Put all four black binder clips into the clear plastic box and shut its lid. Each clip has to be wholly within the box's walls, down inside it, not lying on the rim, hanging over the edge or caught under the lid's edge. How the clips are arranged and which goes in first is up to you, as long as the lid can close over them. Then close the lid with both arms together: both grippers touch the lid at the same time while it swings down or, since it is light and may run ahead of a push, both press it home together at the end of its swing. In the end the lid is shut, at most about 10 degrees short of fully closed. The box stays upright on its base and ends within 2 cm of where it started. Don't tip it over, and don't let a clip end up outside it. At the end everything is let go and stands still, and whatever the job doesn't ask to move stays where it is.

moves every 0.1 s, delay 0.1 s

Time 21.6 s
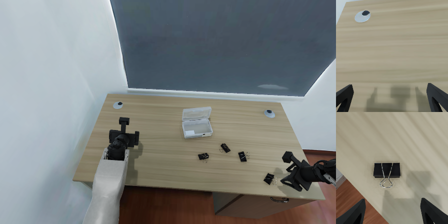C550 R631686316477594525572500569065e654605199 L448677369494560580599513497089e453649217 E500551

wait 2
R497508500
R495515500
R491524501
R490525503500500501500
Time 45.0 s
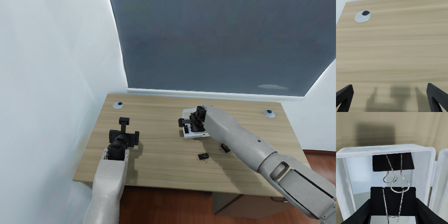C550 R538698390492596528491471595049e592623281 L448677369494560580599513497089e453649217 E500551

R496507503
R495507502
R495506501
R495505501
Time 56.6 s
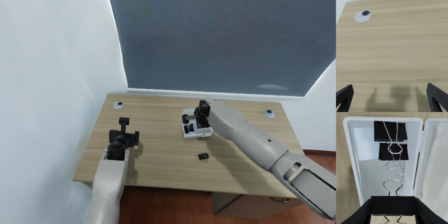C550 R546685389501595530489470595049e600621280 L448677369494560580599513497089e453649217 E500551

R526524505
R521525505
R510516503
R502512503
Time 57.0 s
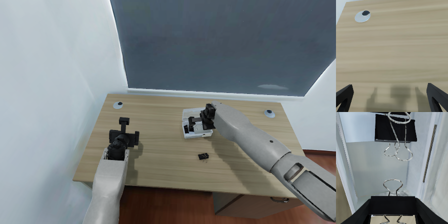C550 R556695391504596529490471595049e600621279 L448677369494560580599513497089e453649217 E500551

R499512504
R499513504
R502508502
R503506503
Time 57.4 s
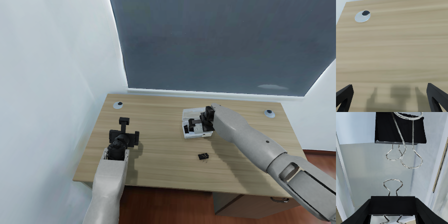C550 R556699392503596529489471595049e597622280 L448677369494560580599513497089e453649217 E500551

R502505504
R501506504
R500506503
R501505502
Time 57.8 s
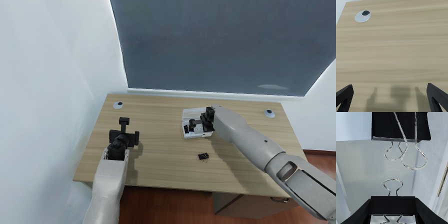C550 R556701393503596529489471595049e596622280 L448677369494560580599513497089e453649217 E500551

R500503502
R500502502
R500502502501500500514
R500501502501500500507
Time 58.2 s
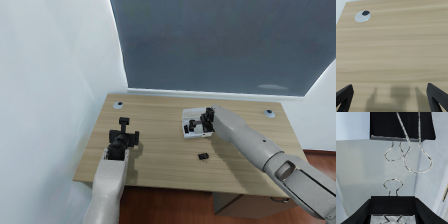C550 R557703394503595530489471595051e595622281 L448677369494560580599513497089e453649217 E500551

R500500501500500500505
hold
hold
hold
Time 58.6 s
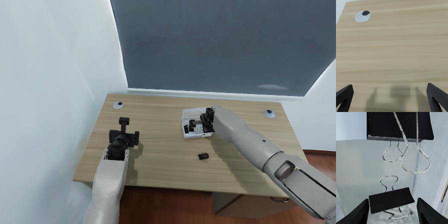C550 R557703394503595530489470595057e596622280 L448677369494560580599513497089e453649217 E500551

R500497498
R499493497
R501482493
R502472490
R504465487500500499510
R505464485499499498510
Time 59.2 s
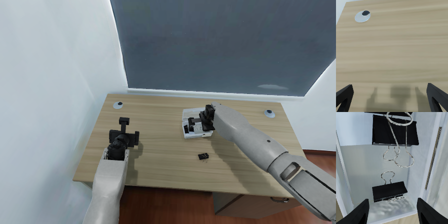C550 R554692391502596530489471595060e601621279 L448677369494560580599513497089e453649217 E500551

R504473483499493497506
R503482484498488496500
R502492483497484495500
R502496484496482494500
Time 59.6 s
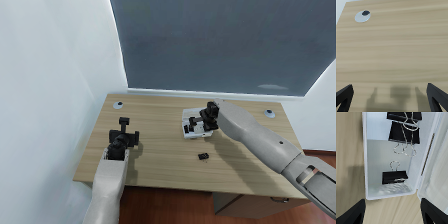C550 R553684384501596527474474593065e609619278 L448677369494560580599513497089e453649217 E500551

R503497484496481494500
R503495485496482495500
R502494486497482495500
R502496485497482495500
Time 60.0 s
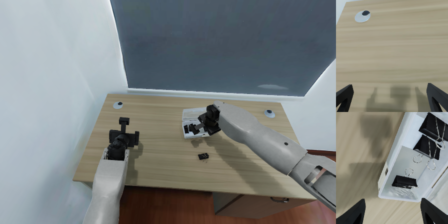C550 R553683377501598522449482584065e613616277 L448677369494560580599513497089e453649217 E500551

R501497484496481496500
R502497484496481496500
R503498485497482496500
R502500484497482496500
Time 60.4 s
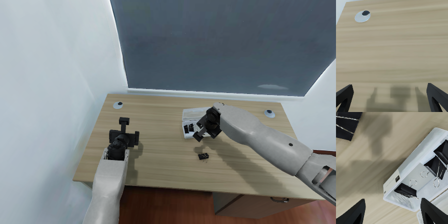C550 R551683371501599517427489567065e617614277 L448677369494560580599513497089e453649217 E500551

R501501483496481496500
R501501484496481496500
R501501485496481497500
R502501485497481497500
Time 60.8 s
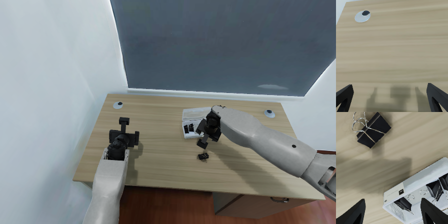C550 R550684364501599511411496545065e620612277 L448677369494560580599513497089e453649217 E500551

R502501484497481498500
R502501484496481498500
R501501485496482498500
R500501486497482499500
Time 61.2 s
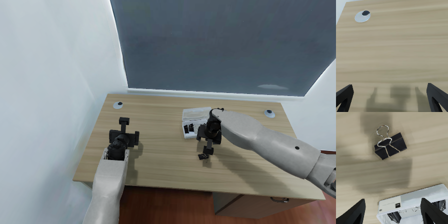C550 R550684357501600506402500520065e623610277 L448677369494560580599513497089e453649217 E500551

R499501485497481499500
R501502484497481499500
R501503485497482499500e510485506
R501503487497485500500e510483509
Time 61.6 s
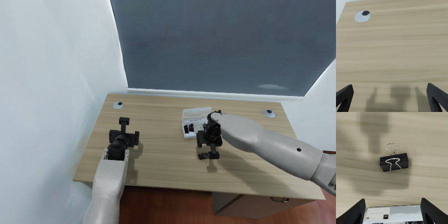C550 R548686350500600501400500493065e625608278 L448677369494560580599513497089e453649217 E500551

R504499496499491499500
R504498504501496500500
R502504501501497500500
R501508497499498500500e503487509
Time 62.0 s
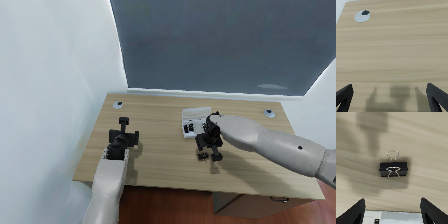C550 R548686350500600501401500483065e626604280 L448677369494560580599513497089e453649217 E500551

R502510495499498499500e503485511
R503506501
R504499511
R503501506e501492506
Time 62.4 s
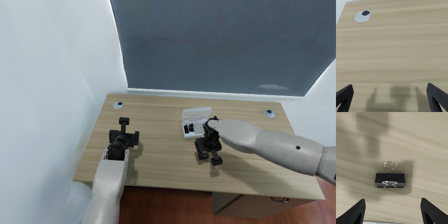C550 R548689349501600500402501480065e627601282 L448677369494560580599513497089e453649217 E500551

R501503500e501493505
R502501499
R501497504
R501499501
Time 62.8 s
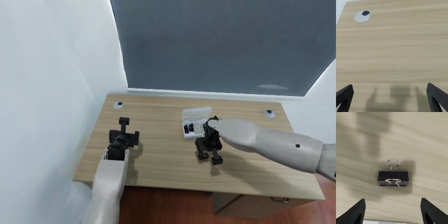C550 R548690348501600500402501480065e627600283 L448677369494560580599513497089e453649217 E500551

hold
hold
hold
hold
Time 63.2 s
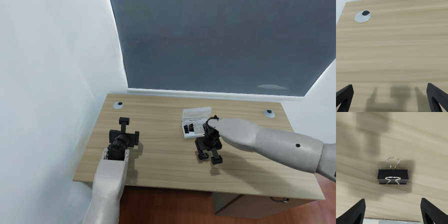C550 R548690348501600500402501481065e627600283 L448677369494560580599513497089e453649217 E500551

hold
R500506499
R501511498
R501520497499501501500
R500523496e495501503
R499523494e495500504
R499513498
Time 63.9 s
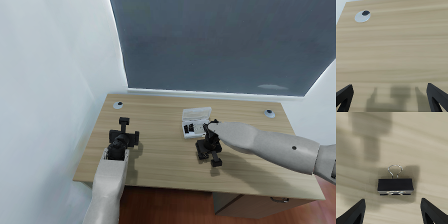C550 R550700345501600497402500481065e626601283 L448677369494560580599513497089e453649217 E500551

R498506505
R498507504
R499509500
R498509499
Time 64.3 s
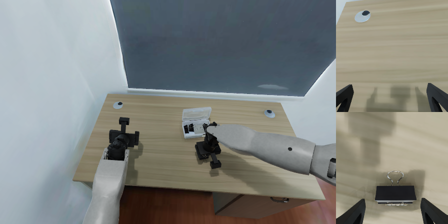C550 R549701348500600499402500482065e624602284 L448677369494560580599513497089e453649217 E500551

R498510498
R499508498
R499506499
R499506499
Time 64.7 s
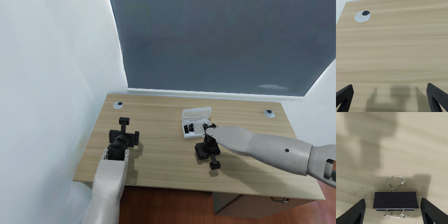C550 R549704347500600499402500482065e623603284 L448677369494560580599513497089e453649217 E500551

R499505499
R498503498
R498502499
R498501500
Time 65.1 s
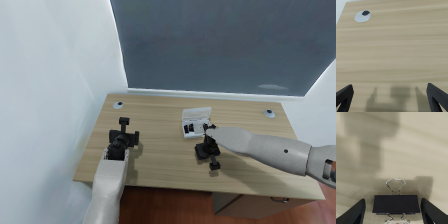C550 R549705347500600499402500482065e623603284 L448677369494560580599513497089e453649217 E500551

hold
hold
hold
hold
R500500500500500500476
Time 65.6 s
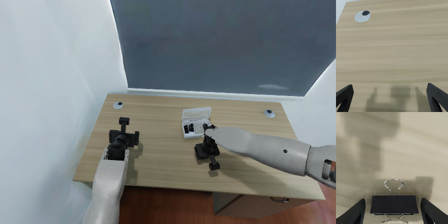C550 R549705347500600499402500482065e623603284 L448677369494560580599513497089e453649217 E500551

R500500500500500500476
R500500500500500500487
R500500500500500500492
R500500500500500500492
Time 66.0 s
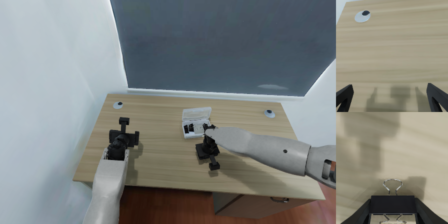C550 R549705347500600499402500482049e623603284 L448677369494560580599513497089e453649217 E500551

R501500500500500500492
R500495499
R501489499
R502475501
R502463502
R504460509502504501490
R504463512502507502490
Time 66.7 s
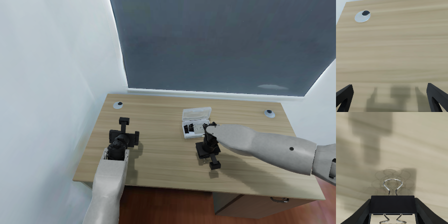C550 R547694347499600499402499483049e626600284 L448677369494560580599513497089e453649217 E500551

R505476513502512503490
R505484516501516504490
R504490516501518504490
R504492516500519504490
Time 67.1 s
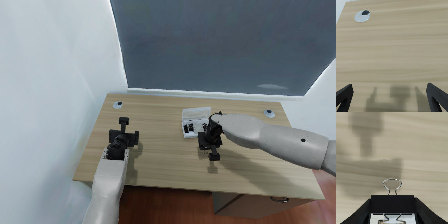C550 R547686353493600502400493502049e629597284 L448677369494560580599513497089e453649217 E500551

R505493517500519505490
R505493517500519505490
R505493516499519505490
R505493516498519505490
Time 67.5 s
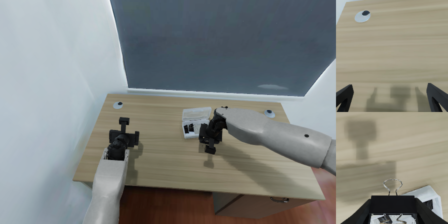C550 R547682359486599504405485529049e629598283 L448677369494560580599513497089e453649217 E500551

R504494517498519506490
R503495517499519506490
R503497516498519506490
R502500515497518506490
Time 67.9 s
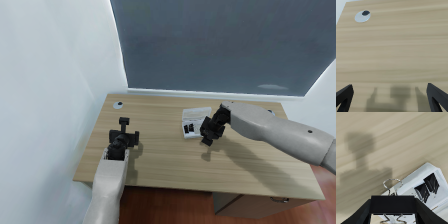C550 R549680366479598507418479553049e628599283 L448677369494560580599513497089e453649217 E500551

R501500516497518506490
R499499517497518507490
R499498517497518507490
R500498517497518507490
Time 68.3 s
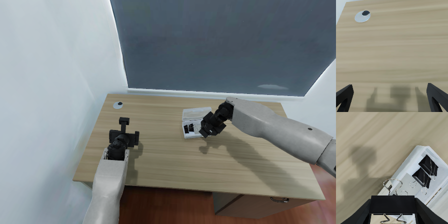C550 R550679373473596509437475573049e626602283 L448677369494560580599513497089e453649217 E500551

R500499516496518507490
R499499516495518508490
R498501515495516507490
R498502513496513506490
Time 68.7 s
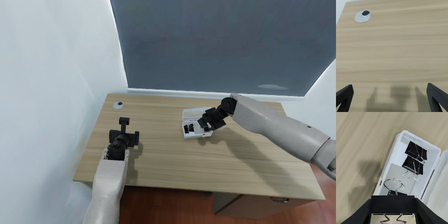C550 R550679380466593511460474588049e623604283 L448677369494560580599513497089e453649217 E500551

R497502508498508503490
R496505503499504502490
R497506502
R495506503499502501490
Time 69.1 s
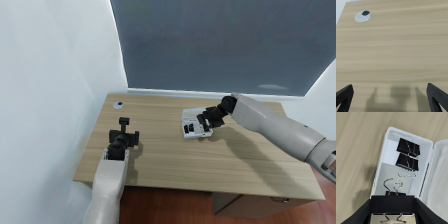C550 R549680382464592512467475591049e621605283 L448677369494560580599513497089e453649217 E500551

R496506503
R495505502
R495506501
R498504501
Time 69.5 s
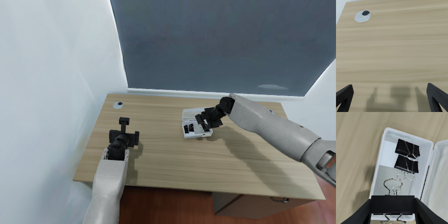C550 R548683383464592513469475592049e619606284 L448677369494560580599513497089e453649217 E500551

hold
hold
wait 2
R499505501500501501490
R499510503499502500490
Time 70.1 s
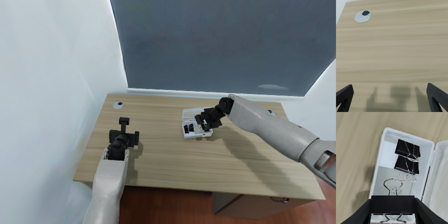C550 R548684384464592513469475592049e617607284 L448677369494560580599513497089e453649217 E500551

R499519503
R497523504499502500490
R496522505
R497521504
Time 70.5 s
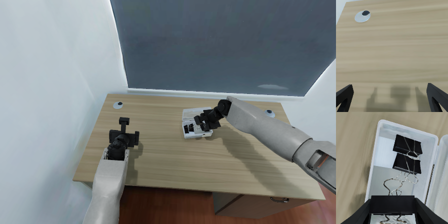C550 R548691386464592513472476593049e613609285 L448677369494560580599513497089e453649217 E500551

R498517506
R498514506
R498510505
R498508504
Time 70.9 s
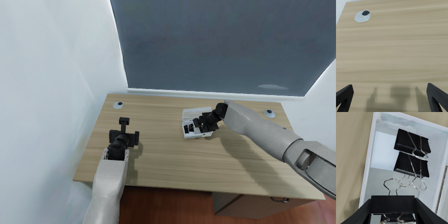C550 R548697387464592512472477593049e608611287 L448677369494560580599513497089e453649217 E500551

R499507504
R499506504
R499506504
R499504504
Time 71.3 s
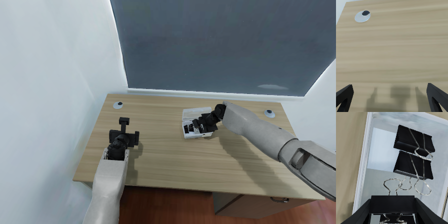C550 R548700388464592512472477593049e605611287 L448677369494560580599513497089e453649217 E500551

R498503503
R499502502500500500514
R499501502500500500507
R500500502500500500505
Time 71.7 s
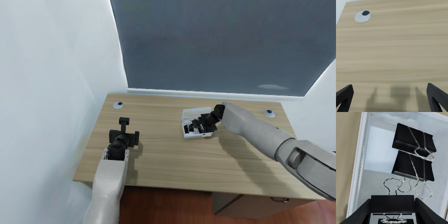C550 R547701389463592513473477593057e604611288 L448677369494560580599513497089e453649217 E500551

hold
hold
hold
hold
R500496498 L505499503499502500460
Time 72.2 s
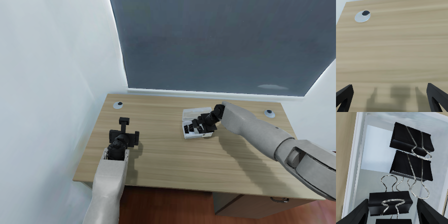C550 R547702389464592512473477593057e604611288 L448677369494560580599513497089e453649218 E500551

R500493497 L511498506499504499460
R501485493 L522495512498507499460
R505479490 L527492519497509499460
R507482492 L521490517498508499462
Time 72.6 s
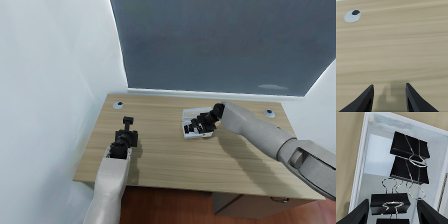C550 R545696388463592512472476593057e607611287 L457677372502563578599511488023e451648221 E500551

R509480492500501499460 L520489518499508499477
R507476488499502499460 L523492518498509498500
R505476487499501500460 L525495516498509498500
R508478494499505502478 L525494517499509498500
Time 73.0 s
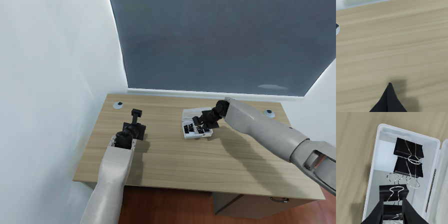C550 R546687384464592513472476593002e615609285 L466674378513564575597508476000e448647230 E500551

R510480497499508503500 L528491520499510498500
R511484497499508502500 L524490519499509498500
R513488500498510502500 L523489520500509498500
R511487503498512504500 L526491519500510498500
